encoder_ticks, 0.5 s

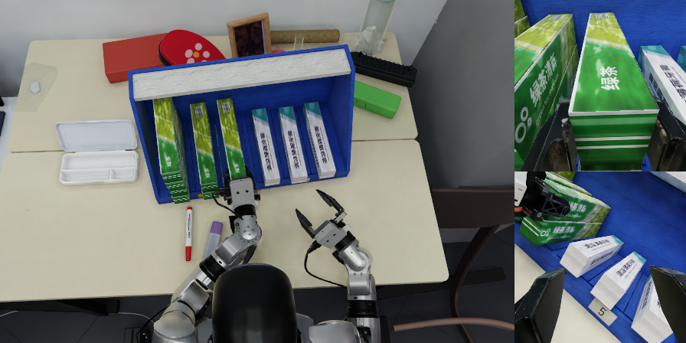R joints 0 -24 -8 -9 2 -17 37, 308 -137 124, 79 61 3, 51 -68 53, 63. L joints -40 4 -36 3 -27 22 57, 397 29 111, 98 16 -13, 16 -99 -1, 37. Camera -12 6 1035, 40 -3 -91, -3 -100 1
2050,1776,1952,1941,2070,1857,2471,63,1595,2094,1635,2088,1737,2294,2697,37

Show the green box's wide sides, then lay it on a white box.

2030,1814,1974,2104,1938,1541,2395,62,1619,2124,1622,1961,1721,2367,2711,24
